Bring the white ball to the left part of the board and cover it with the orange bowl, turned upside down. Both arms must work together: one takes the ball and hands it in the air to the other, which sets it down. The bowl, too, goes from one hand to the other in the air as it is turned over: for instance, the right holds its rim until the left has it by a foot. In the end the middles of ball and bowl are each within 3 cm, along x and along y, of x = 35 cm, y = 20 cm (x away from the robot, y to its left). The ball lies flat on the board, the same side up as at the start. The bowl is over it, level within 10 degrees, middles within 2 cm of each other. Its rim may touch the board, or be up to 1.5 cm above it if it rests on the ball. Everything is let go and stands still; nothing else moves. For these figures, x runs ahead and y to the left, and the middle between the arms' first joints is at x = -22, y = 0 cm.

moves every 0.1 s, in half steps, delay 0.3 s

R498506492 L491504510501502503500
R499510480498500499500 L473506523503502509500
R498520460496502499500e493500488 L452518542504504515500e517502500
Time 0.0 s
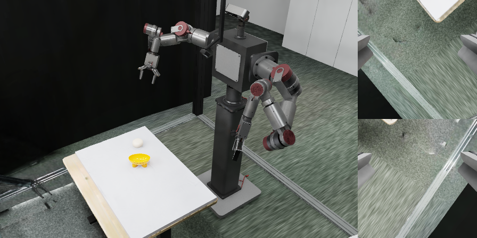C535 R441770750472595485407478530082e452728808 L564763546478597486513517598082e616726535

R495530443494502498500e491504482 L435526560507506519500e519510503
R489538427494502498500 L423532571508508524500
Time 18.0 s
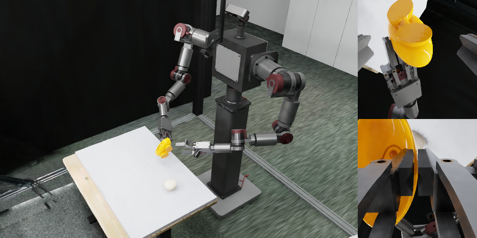C535 R482815623512540409577554534004e508762754 L496801609409528532462413467081e638765593

L458508523503492502500
L462506518
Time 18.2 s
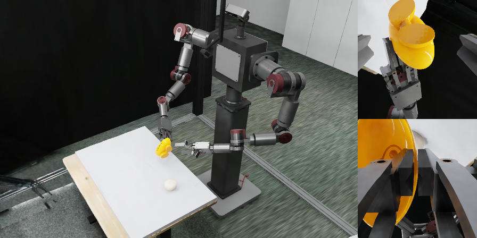C535 R482815623512540409577554534004e508762754 L493803610408527529464413465081e636766596

L467504514e471498483
L470504509e475498473
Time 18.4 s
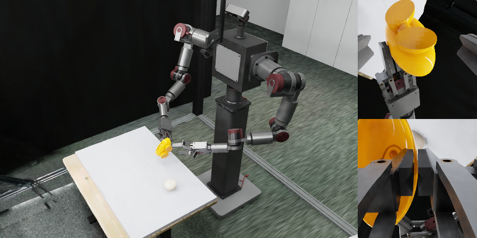C535 R482815623512540409577554534004e508762754 L489804612407526526465413464081e633766598

L482504502
L487500501
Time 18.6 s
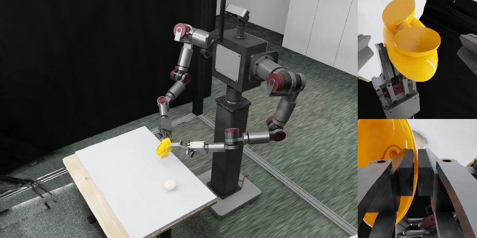C535 R482815623512540409577554534004e508762754 L486805613407526526466414463081e631766599

L493500500
hold
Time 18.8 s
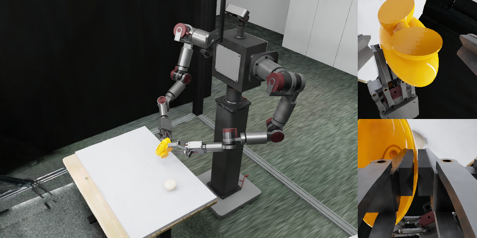C535 R482815623512540409577554534004e508762754 L483805614407526526466414463081e628766597

hold
hold
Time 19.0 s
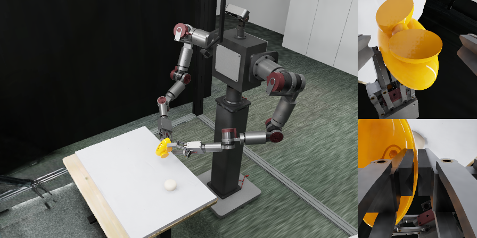C535 R482815623512540409577554534004e508762754 L482805614407526526466414463081e627766596

hold
L500500500499500502460
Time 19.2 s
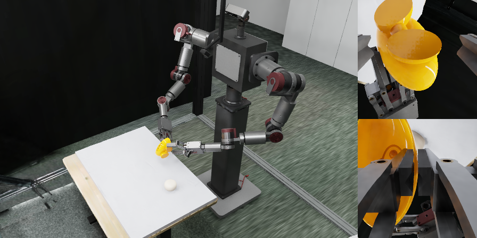C535 R482815623512540409577554534004e508762754 L482805614407526526466414463081e627766596

L500500500499500502460
L500502500500500500460
L500500500500500500460
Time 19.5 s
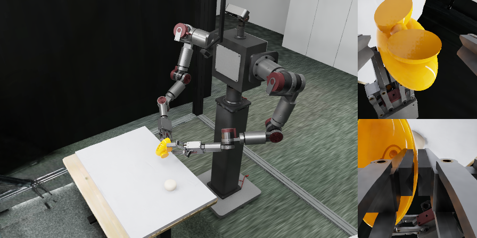C535 R482815623512540409577554534004e508762754 L482805614407525526467413463072e627766596

L500500500500500500460
L502500501500500500460
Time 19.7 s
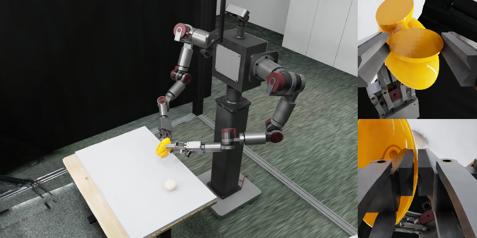C535 R481815623512540409577554533004e508762754 L482805614407525526466413463052e627766596

L502500501500500500460
hold
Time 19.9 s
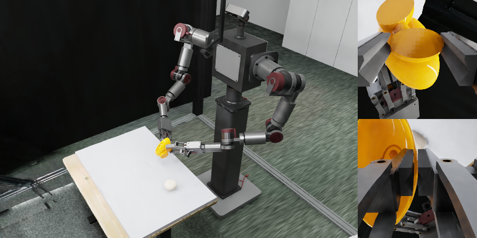C535 R481815623512540409577554533004e508762754 L482805614407525526466413463051e627766596

hold
hold
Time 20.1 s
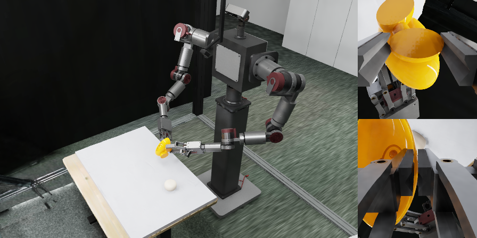C535 R481815623512540409577554533004e508762754 L482805614407525526466413463051e627766596

hold
R500500500500500500539
R500500500500500500539
R500500500500500500530
R500500500500500500511
hold
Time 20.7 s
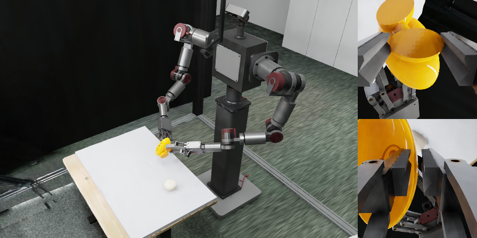C535 R481815623512540409577554533021e508762754 L482805614407525526466413463051e627766596

hold
hold
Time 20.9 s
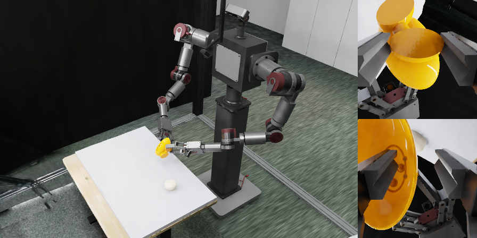C535 R481815623512540409577554533040e508762754 L482805614407525526466413463051e627766596

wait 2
R498498506
R494496513 L498500499497500501490
R487490534 L497502491484506499490
R480484554 L497506483473512497490
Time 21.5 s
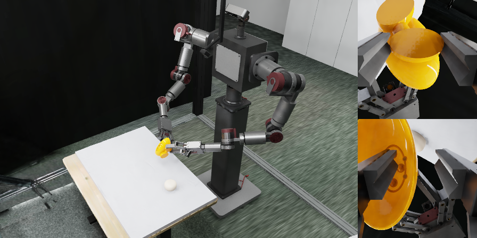C535 R481814623512539409577554533041e508763754 L482805614407525526466413463051e627766596

R476480575 L493506474456518497490
R474476589 L492508466443522495490
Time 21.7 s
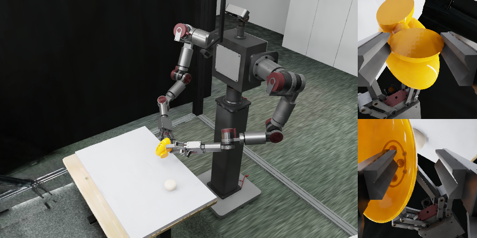C535 R482813624512539409577554533041e509763756 L482806614407526526466412466051e627766596

R479480578 L491508460437524496490
R483486561 L491506460437526496490e470488451
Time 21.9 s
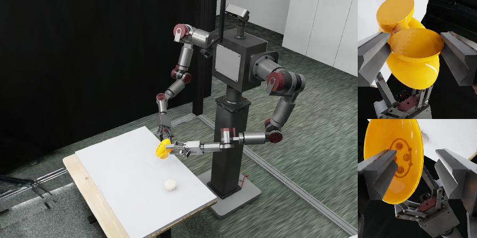C535 R480810630512538409577554533041e509764761 L482806612409530528463409479051e625766595

R492494533 L491506460438526495490
R497500512 L490506457436524495490
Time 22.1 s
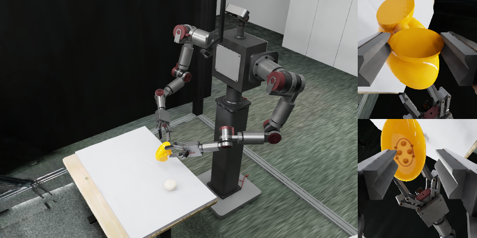C535 R477807640512539409577554533041e509766768 L481808607413540528461408507051e622765591

L489506459437524496490
L490506462438524495490
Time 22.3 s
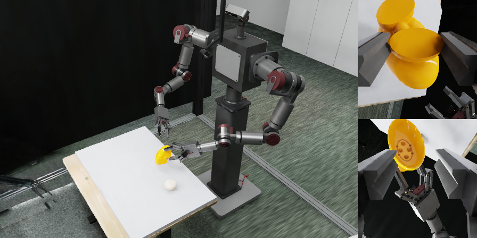C535 R476806644512539409577554534041e509766771 L481809604415546527460412525051e620764587

L489508459438524495490
L490510462438526495490
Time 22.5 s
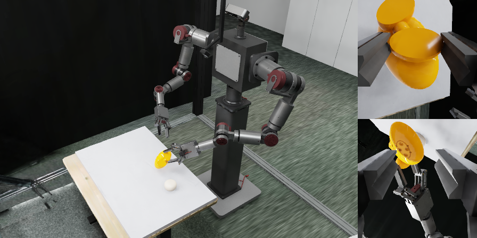C535 R476806645512539409577554534041e509766772 L480810600419553523462421548051e617762584

L491510460440526496490
L489510459440524496490
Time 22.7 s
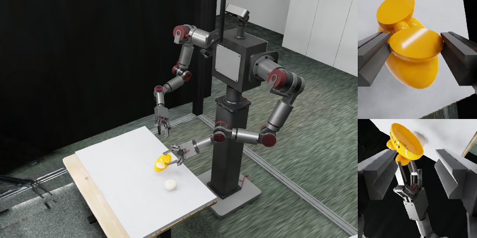C535 R476806645512539409577554534041e509766772 L479811597422560518466435568051e613761581

L490510462440522496490
L490508464443522495490
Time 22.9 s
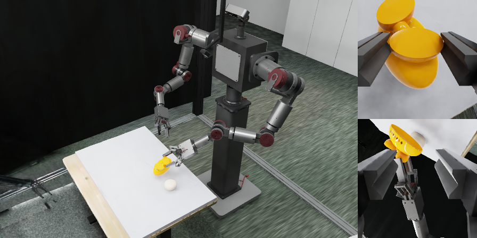C535 R476806645512539409577554534041e509766772 L478812593424564512473453584051e610759579

L493506474461516498490
L493502481474510499490
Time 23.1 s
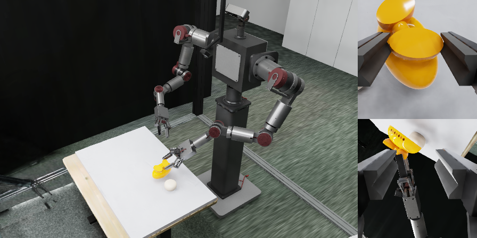C535 R476806645512539409577554534041e509766772 L478814589426567504480473594051e607758577

L497502491487506498490
hold
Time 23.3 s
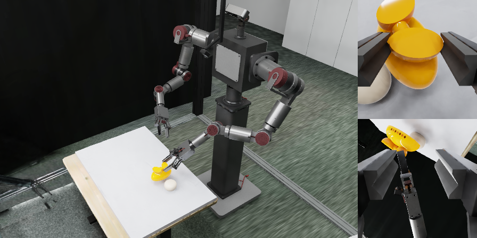C535 R476806645512539409577554534041e509766772 L477815586427569496487491599051e605757577

hold
hold
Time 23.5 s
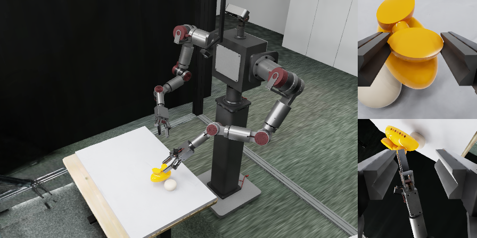C535 R476806645512539409577554534041e509766772 L476815584428569493490500600051e604756577

hold
L509500494
